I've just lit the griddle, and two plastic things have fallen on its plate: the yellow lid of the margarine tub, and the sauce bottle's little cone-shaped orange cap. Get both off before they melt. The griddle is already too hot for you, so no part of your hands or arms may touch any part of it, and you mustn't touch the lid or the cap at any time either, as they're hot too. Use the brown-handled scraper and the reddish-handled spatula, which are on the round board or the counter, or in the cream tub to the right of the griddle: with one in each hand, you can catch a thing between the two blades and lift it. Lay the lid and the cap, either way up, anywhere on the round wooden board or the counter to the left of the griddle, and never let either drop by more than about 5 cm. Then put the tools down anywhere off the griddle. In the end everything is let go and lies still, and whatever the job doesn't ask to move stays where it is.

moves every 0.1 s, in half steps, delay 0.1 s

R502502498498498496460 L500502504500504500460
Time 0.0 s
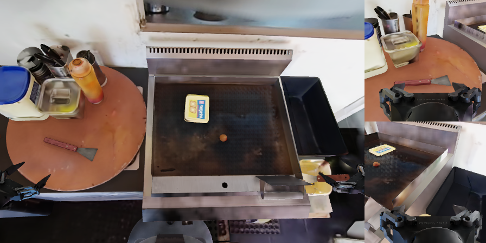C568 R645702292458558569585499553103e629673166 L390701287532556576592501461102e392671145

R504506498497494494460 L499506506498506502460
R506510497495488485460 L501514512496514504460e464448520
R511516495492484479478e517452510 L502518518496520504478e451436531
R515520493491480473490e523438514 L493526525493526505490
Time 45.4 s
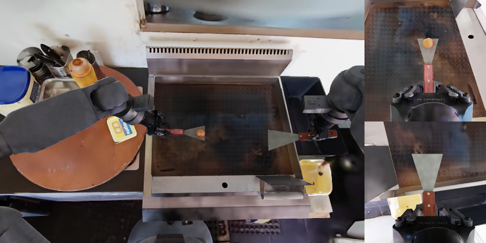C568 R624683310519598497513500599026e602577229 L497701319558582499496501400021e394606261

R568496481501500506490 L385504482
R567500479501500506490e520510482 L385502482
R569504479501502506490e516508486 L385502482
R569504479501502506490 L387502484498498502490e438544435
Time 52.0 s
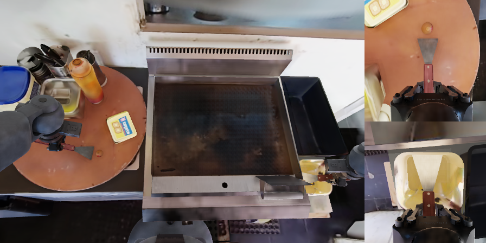C568 R662733283521598499507500600026e626597223 L398716309476597503495501400022e390592238

L496498502
L496498502
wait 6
L496504498499498494490
L492508497499498488490
L481520494499494474490
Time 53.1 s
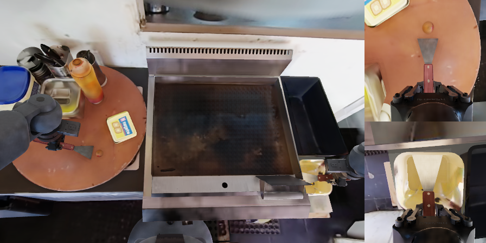C568 R662733283521598499507500600026e626597223 L397716310479598503495502400022e387594236

L475528491498492464490
L467536491498488458490
L471540491499490456490
L471544491499490456490
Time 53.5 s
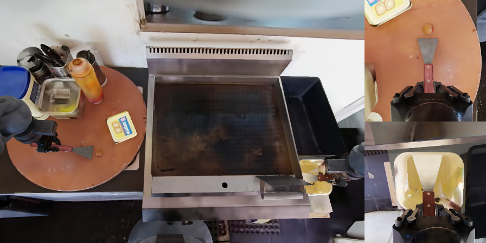C568 R662733283521598499507500600026e626597223 L392723308509600502500502400022e376606228

L475544491501488454490
L479542492500490460490
L481540492500492464490
L488532497499494474490
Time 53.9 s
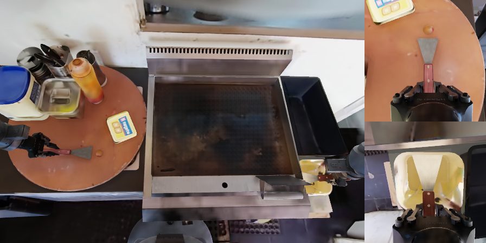C568 R662733283521598499507500600026e626597223 L389731307535594503505501400022e367620224

L490526497500496482490
L498512500501500488490
L498510496499498494490
L502504498
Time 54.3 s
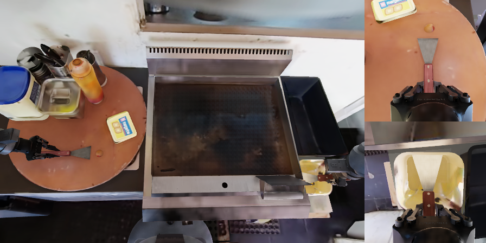C568 R662733283521598499507500600026e626597223 L387735307546589504507501400022e365627224

L502502496e503494506
L502502496
hold
hold
